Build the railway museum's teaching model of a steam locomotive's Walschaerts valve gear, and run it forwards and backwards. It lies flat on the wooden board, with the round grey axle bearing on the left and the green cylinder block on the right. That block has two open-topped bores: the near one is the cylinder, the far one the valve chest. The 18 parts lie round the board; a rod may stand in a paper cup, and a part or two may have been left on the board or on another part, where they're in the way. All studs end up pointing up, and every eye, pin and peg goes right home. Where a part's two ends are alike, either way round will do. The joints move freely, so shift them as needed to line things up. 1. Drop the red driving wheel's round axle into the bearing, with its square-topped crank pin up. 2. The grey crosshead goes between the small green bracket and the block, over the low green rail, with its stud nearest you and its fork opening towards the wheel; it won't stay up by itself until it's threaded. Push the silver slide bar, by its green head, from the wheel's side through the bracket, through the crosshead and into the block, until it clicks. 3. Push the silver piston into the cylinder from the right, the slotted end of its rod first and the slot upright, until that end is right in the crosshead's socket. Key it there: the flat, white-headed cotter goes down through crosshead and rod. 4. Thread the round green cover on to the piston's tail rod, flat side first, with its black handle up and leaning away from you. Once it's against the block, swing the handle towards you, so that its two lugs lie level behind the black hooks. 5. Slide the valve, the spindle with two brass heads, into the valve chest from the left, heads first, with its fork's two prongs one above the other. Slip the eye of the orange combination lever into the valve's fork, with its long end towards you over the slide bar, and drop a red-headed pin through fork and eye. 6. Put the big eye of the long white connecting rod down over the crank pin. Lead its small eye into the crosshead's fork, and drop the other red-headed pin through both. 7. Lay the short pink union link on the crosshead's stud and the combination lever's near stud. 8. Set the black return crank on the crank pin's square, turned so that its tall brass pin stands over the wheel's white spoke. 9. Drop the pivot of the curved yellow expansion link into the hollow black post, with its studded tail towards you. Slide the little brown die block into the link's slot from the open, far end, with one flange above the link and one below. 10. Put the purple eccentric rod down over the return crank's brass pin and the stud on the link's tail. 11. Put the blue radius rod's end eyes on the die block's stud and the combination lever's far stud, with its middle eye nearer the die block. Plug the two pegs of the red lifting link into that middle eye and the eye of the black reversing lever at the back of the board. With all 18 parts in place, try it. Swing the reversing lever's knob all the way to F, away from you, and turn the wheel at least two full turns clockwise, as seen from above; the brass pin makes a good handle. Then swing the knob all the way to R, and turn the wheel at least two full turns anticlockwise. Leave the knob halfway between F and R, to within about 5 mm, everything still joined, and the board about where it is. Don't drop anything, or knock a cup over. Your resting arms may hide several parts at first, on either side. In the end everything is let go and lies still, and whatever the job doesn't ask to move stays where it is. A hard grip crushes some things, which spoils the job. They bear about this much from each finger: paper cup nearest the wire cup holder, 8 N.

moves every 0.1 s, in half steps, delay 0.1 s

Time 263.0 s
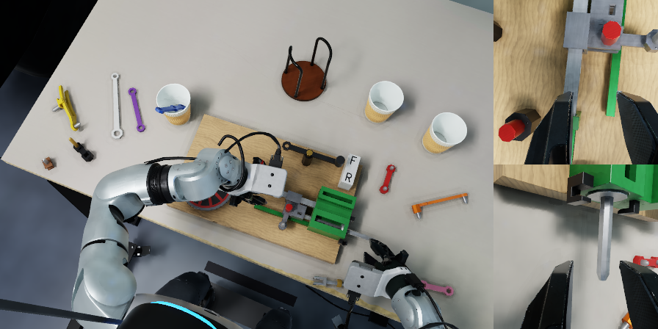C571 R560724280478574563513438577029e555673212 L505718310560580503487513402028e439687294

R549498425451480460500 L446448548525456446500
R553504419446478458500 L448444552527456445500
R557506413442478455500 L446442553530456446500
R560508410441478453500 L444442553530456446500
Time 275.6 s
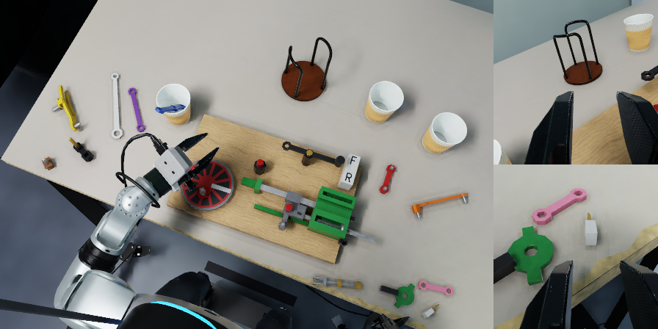C571 R578732247580535549552501415029e548681201 L482699329574509566563525426028e425705259

R495500498
R495502498
R495502498
R494502500
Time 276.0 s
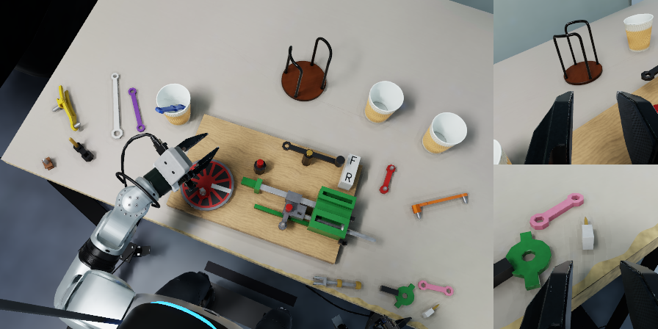C571 R578732247580535549552501414029e548681200 L482699329574509566563525426028e425705259

R496502500
R496502500
hold
hold
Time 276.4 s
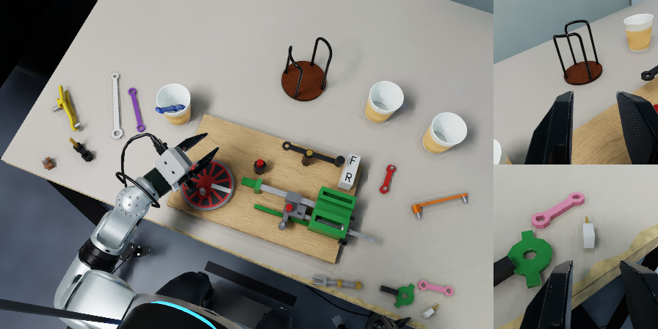C571 R577732247580534549552501415029e548681200 L482699329574509566563525426028e425705259

hold
hold
R515508509497498499493
R526512515497498499493
R532516515496498500500
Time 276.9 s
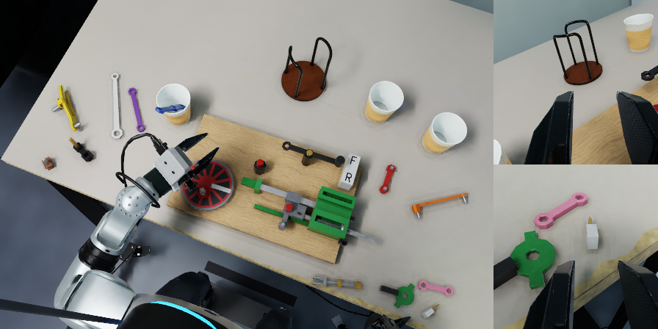C571 R579733249579534550553501415023e548682201 L482699329574509566563525426028e425705259

R523512508
R520508507
R521506509
R522504510
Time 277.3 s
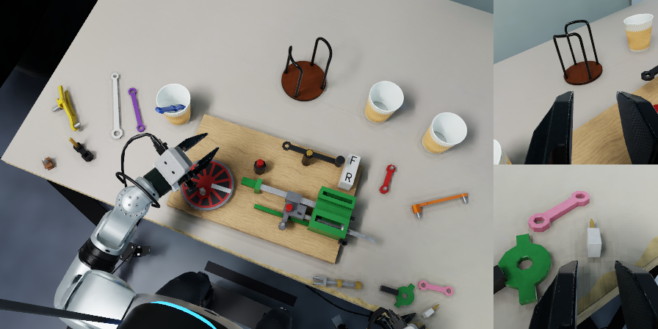C571 R582735250578536551554500416023e548683202 L482699329574509566563525426028e425705259

R521504509
R516502506
R518502506
R518502508
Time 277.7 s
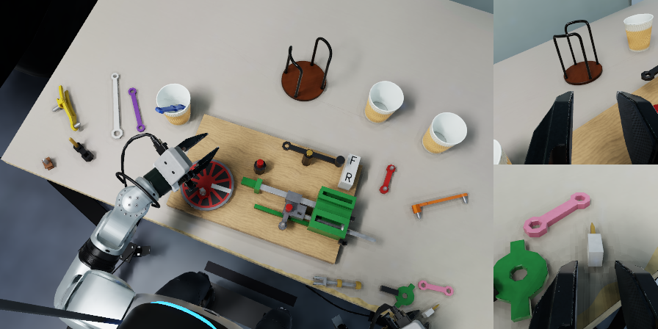C571 R584736251578536551554500416023e548684203 L482699329574509566563525426028e425705259

R518502508
R513500505499502498494
R510496502499502498494
R507496501
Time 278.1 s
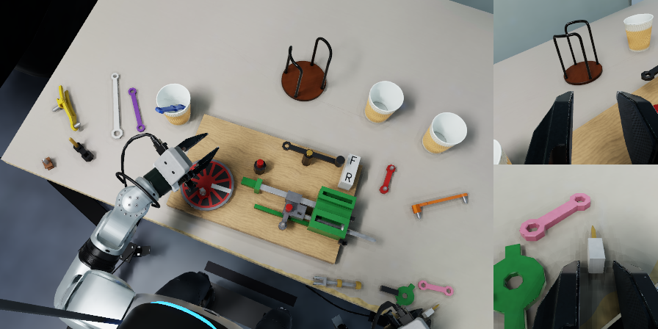C571 R585737252578536550554500416018e548685204 L482699329574509566563525426028e425705259

R507496501
R508494503
R507496501
R504496500502502499483
